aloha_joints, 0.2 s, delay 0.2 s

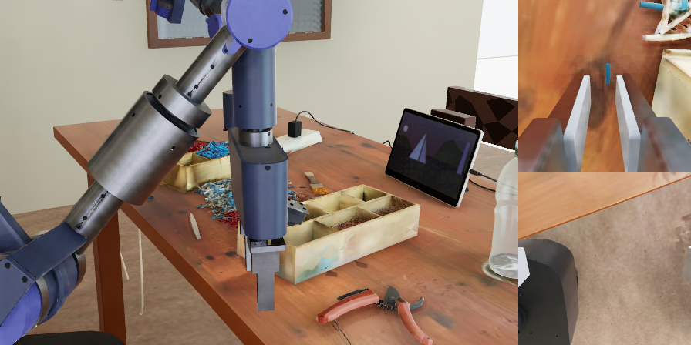R joints 119 -68 -67 -105 13 139 -4, 425 -480 111, 3 1 -100, -2 -100 -1, 90. L joints 5 51 17 -90 -86 68 -19, 534 287 33, 0 0 -100, -77 -64 0, 14. Camera 312 -1129 452, 16 94 -30, 99 -17 1
[0.092, 0.895, 0.305, -1.578, -1.506, 1.180, -0.329, 0.16, 2.081, -1.194, -1.166, -1.837, 0.228, 2.420, -0.073, 0.99]

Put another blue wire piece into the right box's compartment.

[0.100, 0.898, 0.309, -1.574, -1.498, 1.172, -0.337, 0.17, 2.080, -1.198, -1.169, -1.839, 0.227, 2.419, -0.070, 0.99]
